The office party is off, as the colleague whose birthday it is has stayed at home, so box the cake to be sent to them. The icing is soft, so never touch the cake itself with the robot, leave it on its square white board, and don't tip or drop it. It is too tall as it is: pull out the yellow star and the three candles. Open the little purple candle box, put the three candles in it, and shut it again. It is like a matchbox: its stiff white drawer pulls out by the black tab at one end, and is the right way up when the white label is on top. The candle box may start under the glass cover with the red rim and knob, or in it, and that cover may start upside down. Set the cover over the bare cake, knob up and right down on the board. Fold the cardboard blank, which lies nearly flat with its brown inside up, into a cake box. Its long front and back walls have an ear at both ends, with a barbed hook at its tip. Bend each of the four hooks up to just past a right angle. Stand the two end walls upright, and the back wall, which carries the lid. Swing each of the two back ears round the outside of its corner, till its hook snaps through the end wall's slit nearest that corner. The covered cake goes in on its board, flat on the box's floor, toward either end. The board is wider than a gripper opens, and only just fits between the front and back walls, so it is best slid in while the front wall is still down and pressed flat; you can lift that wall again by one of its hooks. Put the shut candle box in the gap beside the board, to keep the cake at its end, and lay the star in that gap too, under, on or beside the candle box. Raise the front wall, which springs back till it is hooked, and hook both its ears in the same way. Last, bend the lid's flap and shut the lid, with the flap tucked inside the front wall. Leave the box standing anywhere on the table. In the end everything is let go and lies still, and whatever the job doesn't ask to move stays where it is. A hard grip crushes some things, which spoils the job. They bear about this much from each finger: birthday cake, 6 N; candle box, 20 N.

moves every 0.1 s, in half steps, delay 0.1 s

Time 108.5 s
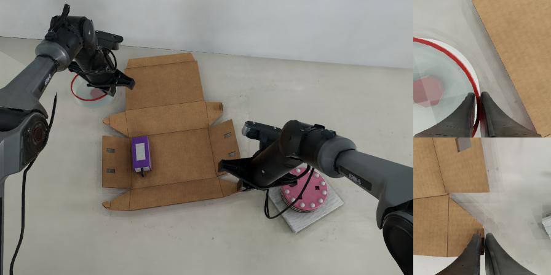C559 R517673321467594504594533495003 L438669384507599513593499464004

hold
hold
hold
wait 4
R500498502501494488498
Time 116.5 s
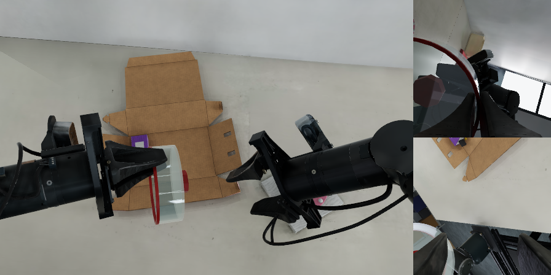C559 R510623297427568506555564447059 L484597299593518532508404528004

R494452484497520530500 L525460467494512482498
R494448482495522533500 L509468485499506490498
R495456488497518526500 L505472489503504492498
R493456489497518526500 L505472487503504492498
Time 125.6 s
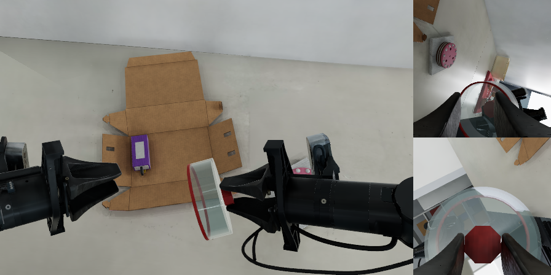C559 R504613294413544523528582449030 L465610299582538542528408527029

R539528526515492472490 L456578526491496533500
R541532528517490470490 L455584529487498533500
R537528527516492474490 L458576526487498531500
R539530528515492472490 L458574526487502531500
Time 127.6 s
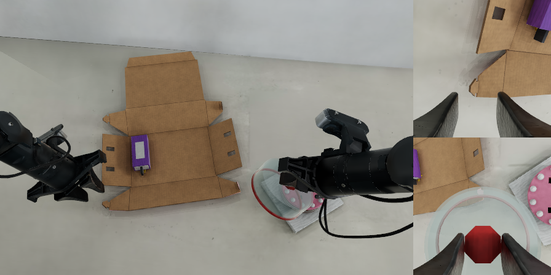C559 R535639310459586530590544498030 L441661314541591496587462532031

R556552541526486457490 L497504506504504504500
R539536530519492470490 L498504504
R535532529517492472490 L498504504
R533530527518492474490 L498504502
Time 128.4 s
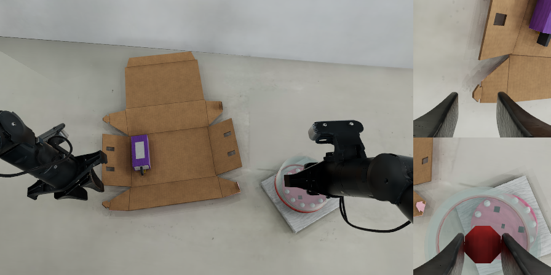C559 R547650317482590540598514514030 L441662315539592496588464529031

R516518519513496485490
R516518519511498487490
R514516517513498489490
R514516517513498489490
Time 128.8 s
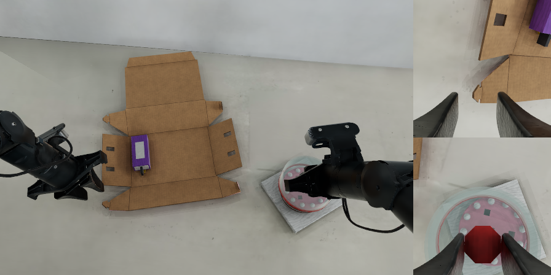C559 R549652318487589543598506518030 L441662315539592496588464529031

R512514517513498489490
R510510515509498493490
R505504514508500495490
R503500512506500497490
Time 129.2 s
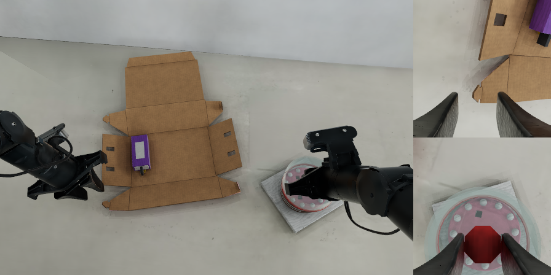C559 R551655319491589545598500519030 L441662315539592496588464529031

R501500512506500499490
R501500512506500499490
R501498512506500499490
R501498510
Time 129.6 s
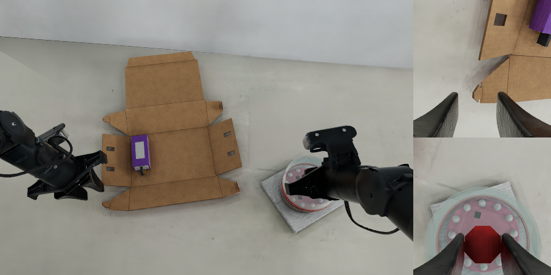C559 R551655320491588546598500519030 L441662315539592496588464529031

R501500506
hold
hold
hold
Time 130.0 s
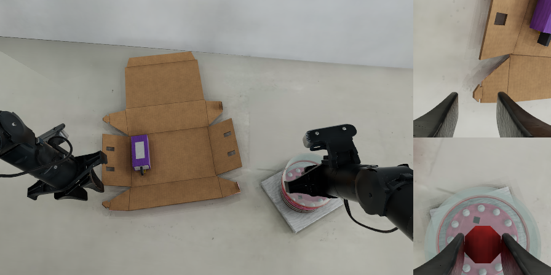C559 R551655321491587548598499519030 L441662315539592496588464529031

hold
R500506498 L509512493504500500500
R500510498502500500490 L517524488508500499500
R498514498 L523532484510500499500
R498514498 L525530486514498499500
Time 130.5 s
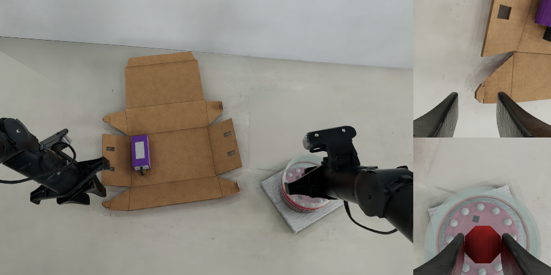C559 R551656320492587548598499519030 L442665313539592497589464528031

R498512500 L523526492510498499500
R498510500 L520524496508498499500
R498510500 L514512503
R498510500 L508506503
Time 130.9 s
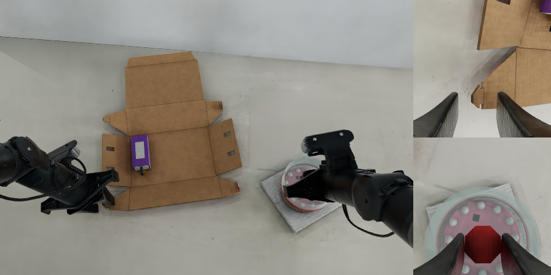C559 R551658320492587548598498520030 L445670310538592502589463526031

R500510500 L504500504
R500510500 L504498504
R498510500 L504498504
R498510500 L504498502
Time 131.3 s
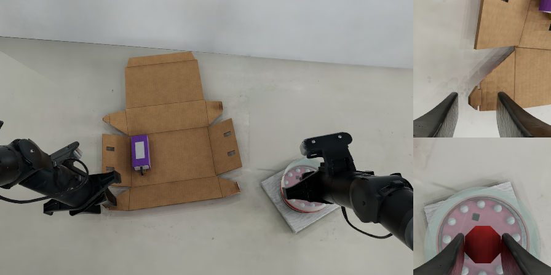C559 R551660320492587548598498520030 L446670310539592502589462526031

R498510500 L502498502500498498469
R498510500 L500500502500498498469
R498512500 L500500502500500500483
R498512500
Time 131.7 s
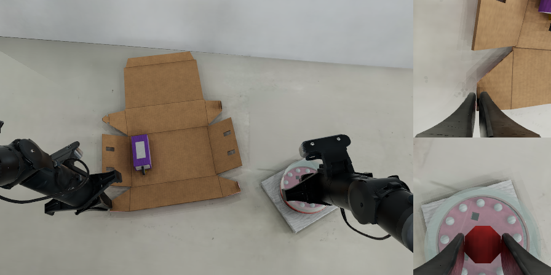C559 R551661320492587548598498520030 L446670311539592503589462526002

R498512500
R498512500
R498512500
R498512500
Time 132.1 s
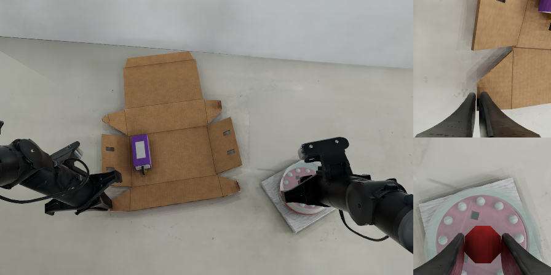C559 R551664320492587548598498520030 L446670311539592502589462526002

R498512500 L500498502497506514499
R498512500 L500496504497510526499
R498512500 L500496504496514537499
R498512500 L498496504496516539499
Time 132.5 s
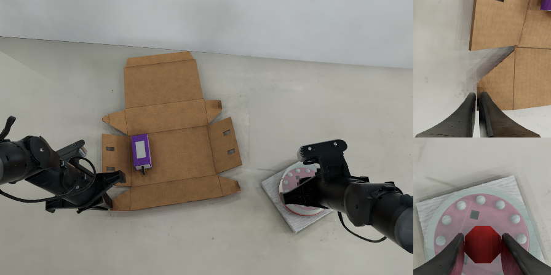C559 R551666320492587548598498520030 L447670311531595500592470523002

R498508500 L500496502494516541499
R500506498 L500498500494516541499
R500506496 L500498500494516541499
R500506496 L498496498494516541499
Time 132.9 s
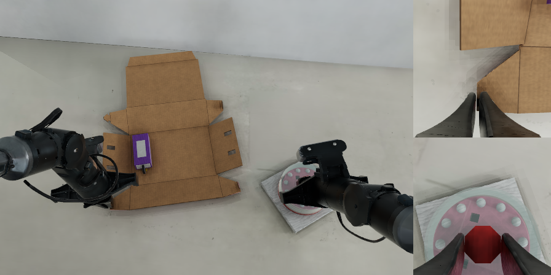C559 R551666321492586550598498520030 L447670312509599496599492515002

R500506496 L498496498494516541499
R500506496 L498496498494516543499
R500506496 L498496498494518543499
R500506496 L498496498494518543499
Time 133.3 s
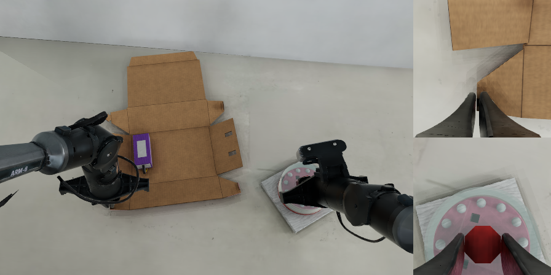C559 R551666321492586550598498519030 L448671312486599493599514506002

R500506496 L498496498495512529499
R500504496 L496496496498506516499
R500504496 L496496496499502506499
R500504496 L498496498
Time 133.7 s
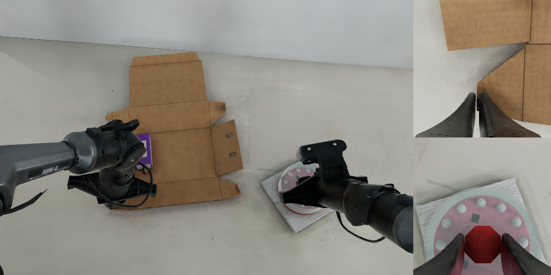C559 R551666321492586550598498519030 L448671312472596492596528499002

R500504496 L498496498
R500504496 L498496498
R500504496 L498496498
R500504496 L498496498
R500504496
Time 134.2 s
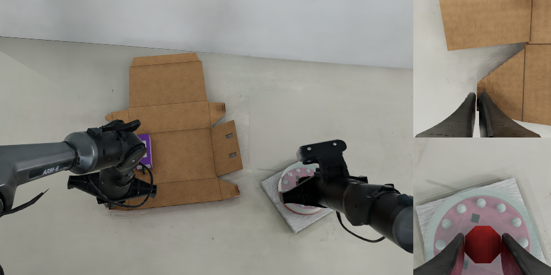C559 R551666321492586550598499519030 L448671311471595492596529499002

R500504496
R500504496
R500502498500500500531 L500498500500500500517
R500502496500500500531 L500498500500500500517
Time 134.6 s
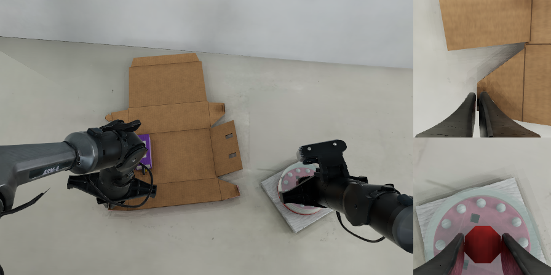C559 R551666321492587549598499519034 L448671311471595491596529499004

R500500498502500500521 L500500500500500500512
hold
hold
hold
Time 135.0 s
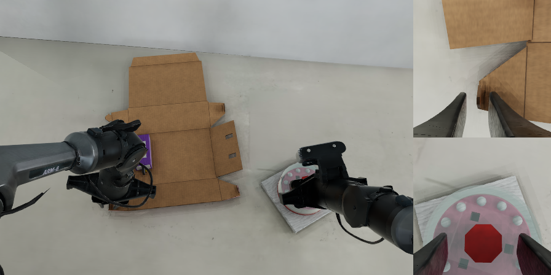C559 R551667321492586550598498519059 L447670311470595491595530499018

hold
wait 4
R500472500 L510476503
R500446500 L517454504
R482434520493500513486 L505448528509502489500
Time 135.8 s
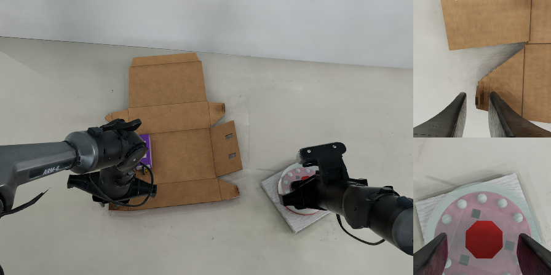C559 R551666319492587548598498519059 L448669312471595492596529499018

R465426550490500523486 L489452549516502478500
R463440552492500525492 L485468548516502476500
R455460559489502527500 L480478560518502474500
R450480563485502530500 L480486566519502470500
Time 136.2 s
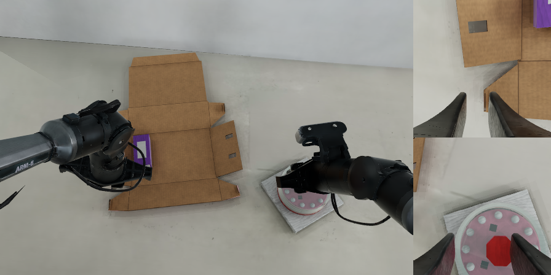C559 R545657323483589543598509520046 L447662319479598500598521499018

R454486561486502525500 L482490560517502472500
R450490565487502527485 L480492566519502472515
R446494568485502530485 L479494570521504470515
R452496563487502527492 L482496562520502474507
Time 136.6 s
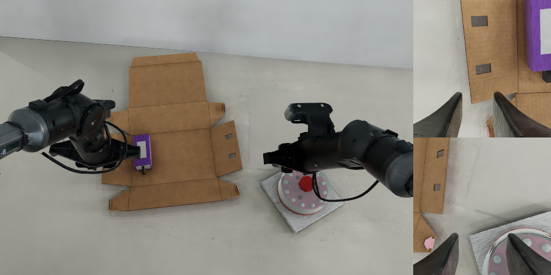C559 R537657331470590533595525518036 L444660329494599510600506499028

R452502563487502529500 L483494568521504472500
R448508565485502532500 L481494572523502470500
R454506561489502527500 L484496566521504472500
R455518555487502529500 L483500572521502472500
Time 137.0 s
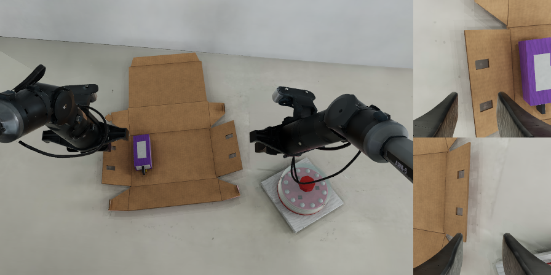C559 R528660339457587524590541513032 L440659340510597521600491498032

R460524548489502527500 L485500574522502474500
R464528546489502527500 L485500572522502474500
R477516536494502519500 L489498553516500482500
R489500527499502512500 L492500545515500485500
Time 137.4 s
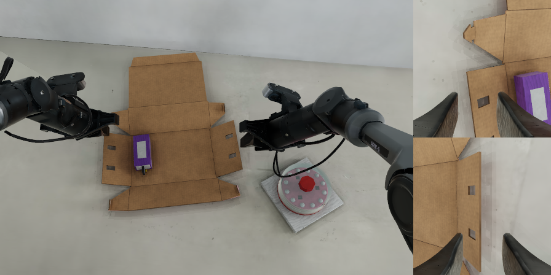C559 R521667344446583517584553508032 L438660350524593530597477494032

R498488522505502506500 L492504541513498487500
R502484520506500503500 L494506539513500487500
R504486520506500503500 L491506535511498489500
R504486520506500503500 L491502531511498491500
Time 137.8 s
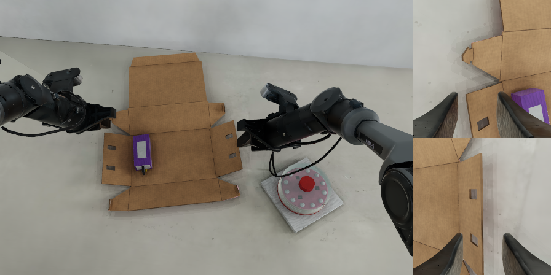C559 R519668345444581516583556507032 L438661355531589534595470492032

R504488516 L491502529509498491500
R501494508 L491502527509496491500
L491502527507496491500
L492502525507496493500
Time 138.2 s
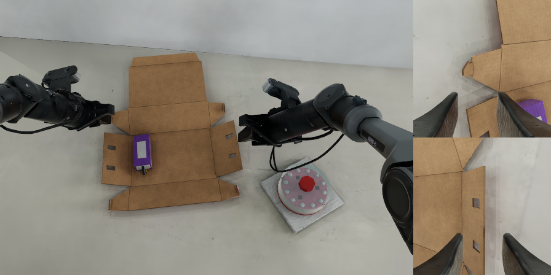C559 R520666347443580518582556508032 L438662358535586537593466490032

L492500519506498495500
L493500513
L491500509
L493500507
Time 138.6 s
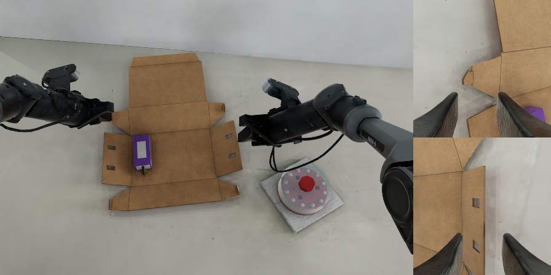C559 R520666347443580518582557508032 L438662360537584539593464489032

L493500507
L492500505
L492500505
L494498505
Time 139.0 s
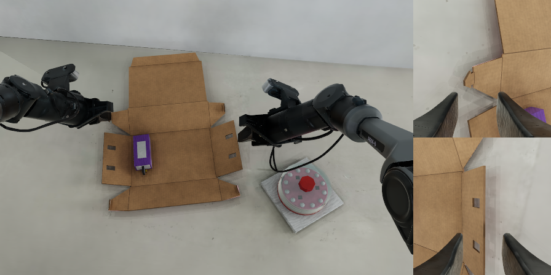C559 R520666347443580518582557508032 L437662360538584540593464489032

hold
hold
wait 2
L503516510500498502500
L506530518
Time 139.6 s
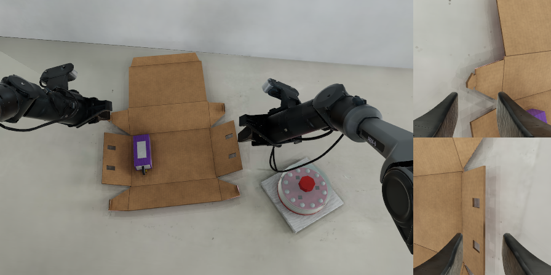C559 R520666347443580518582557508032 L437662361537584540593464490032

L508536521500496502500
L510528517
L515522513
L517518510
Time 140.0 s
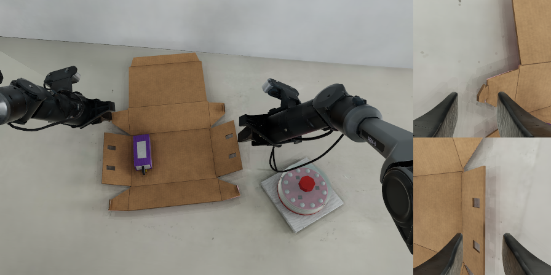C559 R520666347443580518582557508032 L436668364535584541593465493032

L515516509
L515508505
L512502501
L510498501
